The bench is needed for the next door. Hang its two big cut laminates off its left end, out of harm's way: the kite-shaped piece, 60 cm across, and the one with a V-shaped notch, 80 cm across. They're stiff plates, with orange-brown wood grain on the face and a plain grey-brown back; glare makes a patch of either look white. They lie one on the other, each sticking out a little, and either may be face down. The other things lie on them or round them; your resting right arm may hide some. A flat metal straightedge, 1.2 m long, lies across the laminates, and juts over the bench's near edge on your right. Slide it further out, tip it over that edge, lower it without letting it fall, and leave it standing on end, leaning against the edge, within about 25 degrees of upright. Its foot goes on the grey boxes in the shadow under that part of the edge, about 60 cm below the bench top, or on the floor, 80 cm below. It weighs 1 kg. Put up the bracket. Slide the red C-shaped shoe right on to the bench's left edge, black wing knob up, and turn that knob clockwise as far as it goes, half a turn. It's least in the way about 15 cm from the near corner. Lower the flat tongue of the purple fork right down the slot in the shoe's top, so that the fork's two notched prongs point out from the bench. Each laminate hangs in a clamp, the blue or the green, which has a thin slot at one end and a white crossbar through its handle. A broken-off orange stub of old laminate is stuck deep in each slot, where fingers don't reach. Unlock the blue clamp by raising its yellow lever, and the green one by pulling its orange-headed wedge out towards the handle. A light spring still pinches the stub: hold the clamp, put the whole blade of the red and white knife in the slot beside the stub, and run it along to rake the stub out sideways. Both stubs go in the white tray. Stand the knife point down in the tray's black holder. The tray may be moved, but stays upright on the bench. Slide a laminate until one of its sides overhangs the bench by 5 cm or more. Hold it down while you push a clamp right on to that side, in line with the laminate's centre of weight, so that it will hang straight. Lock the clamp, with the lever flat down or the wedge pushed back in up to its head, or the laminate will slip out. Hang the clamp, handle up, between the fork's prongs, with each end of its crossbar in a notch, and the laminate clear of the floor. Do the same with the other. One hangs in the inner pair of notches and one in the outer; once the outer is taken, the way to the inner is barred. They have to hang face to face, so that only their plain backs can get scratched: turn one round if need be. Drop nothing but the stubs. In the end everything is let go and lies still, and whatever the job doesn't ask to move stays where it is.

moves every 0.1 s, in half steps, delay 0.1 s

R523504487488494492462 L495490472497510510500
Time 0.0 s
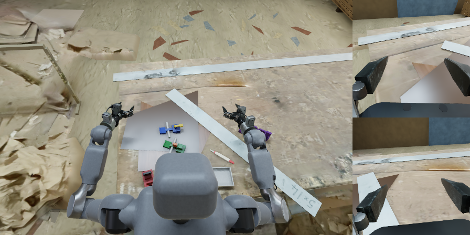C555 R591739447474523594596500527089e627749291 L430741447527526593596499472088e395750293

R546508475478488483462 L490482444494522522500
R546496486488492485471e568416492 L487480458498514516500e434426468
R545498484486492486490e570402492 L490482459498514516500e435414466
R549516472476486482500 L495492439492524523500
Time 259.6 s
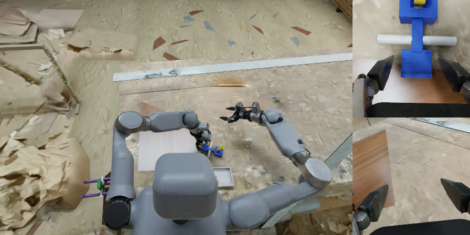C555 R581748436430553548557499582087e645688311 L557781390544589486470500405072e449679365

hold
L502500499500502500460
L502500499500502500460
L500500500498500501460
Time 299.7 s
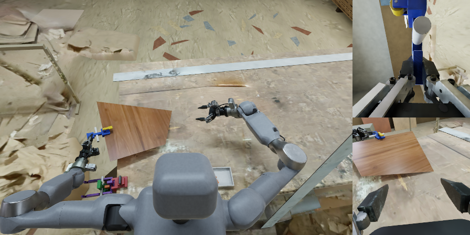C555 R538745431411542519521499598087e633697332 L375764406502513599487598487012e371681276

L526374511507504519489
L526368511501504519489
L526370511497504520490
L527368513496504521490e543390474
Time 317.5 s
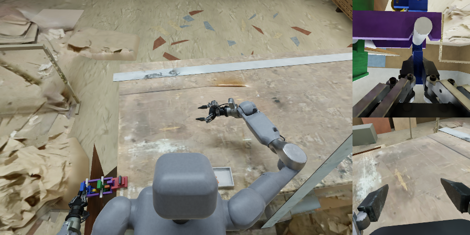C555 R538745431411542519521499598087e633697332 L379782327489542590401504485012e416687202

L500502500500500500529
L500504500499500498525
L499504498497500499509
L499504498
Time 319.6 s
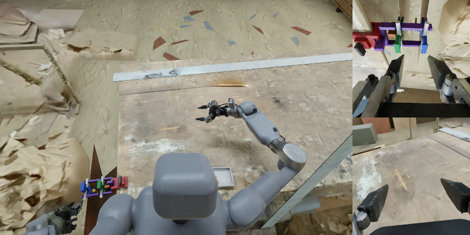C555 R538745431411542519521499598087e633697332 L391749299496586551401504485039e449623224

hold
hold
hold
hold
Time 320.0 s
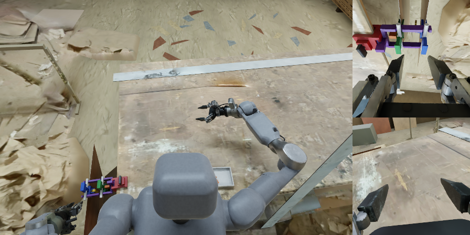C555 R538745431411542519521499598087e633697332 L392749299497586552401505485039e450622226

hold
hold
hold
hold
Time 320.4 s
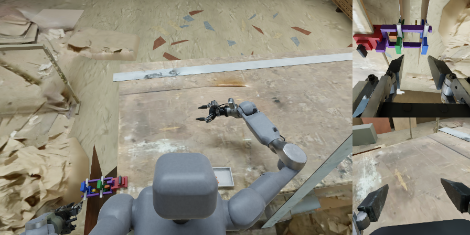C555 R538745431411542519521499598087e633697332 L392749299497586552401505486039e450622226

hold
hold
hold
hold
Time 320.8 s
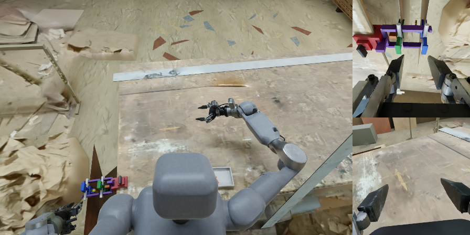C555 R538745431411542519521499598087e633697332 L392748299497586551401505486039e450622226

hold
hold
hold
hold
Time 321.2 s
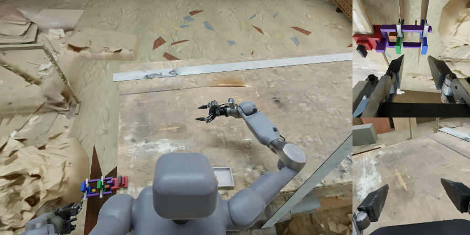C555 R538745431411542519521499598087e633697332 L392748299497586551401505486039e450622226

done
